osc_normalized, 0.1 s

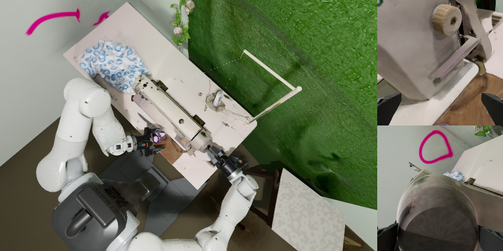R 451 -135 162, 7 100 -4, 52 -7 -85, 73. L 316 82 117, 66 -46 -59, -70 -67 -26, 78. Camera 326 -98 1133, 14 13 -98, 69 -72 1

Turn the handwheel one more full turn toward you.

[0.002, 0.000, -0.001, -0.019, -0.298, 0.007, -0.70, 0.000, 0.004, -0.002, 0.000, 0.000, 0.000, -1.00]
